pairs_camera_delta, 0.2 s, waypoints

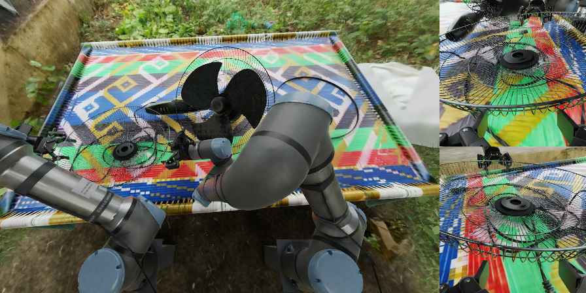R -248 34 768, -85 10 51, 21 -83 51, 88. L -680 14 776, 87 18 47, 11 85 -52, 88. Camera 754, 0 -48 -88

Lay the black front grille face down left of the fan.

R: position x=-1 y=+2 z=+4 rotation rx=+0.2 ry=-0.2 rz=+0.1 grip=-1 | L: position x=+1 y=+3 z=+5 rotation rx=-0.5 ry=+0.0 rz=+0.3
